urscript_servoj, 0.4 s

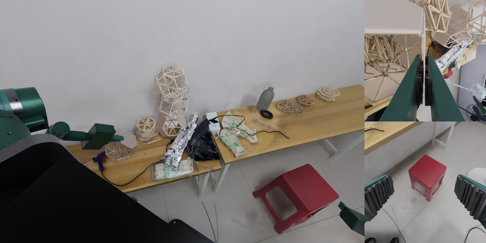R joints -104 79 117 -98 26 45 -12, 540 -468 195, 72 0 -69, -1 -100 -1, 80. L joints 110 82 -124 -96 -56 54 -19, 322 581 215, 65 -32 -69, 50 -50 70, 3. Torso joints 91. Base. Head 30 50. Camera 47 40 969, 55 33 -77, 51 -86 -1
servoj([-1.8172, 1.3835, 2.0367, -1.7122, 0.4499, 0.7811, -0.2122]) # right
rq_move(0) # right
servoj([1.9125, 1.4263, -2.1710, -1.6817, -0.9854, 0.9474, -0.3274]) # left
rq_move(245) # left
set_torso([0.091])
set_base([0.000, 0.000, 0.0000])
set_head([0.5219, 0.8704])

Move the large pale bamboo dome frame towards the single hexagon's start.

servoj([1.9102, 1.4305, -2.1686, -1.6743, -0.9787, 0.9387, -0.3177]) # left
rq_move(255) # left
set_base([0.000, 0.000, 0.0007])
set_head([0.5205, 0.8692])
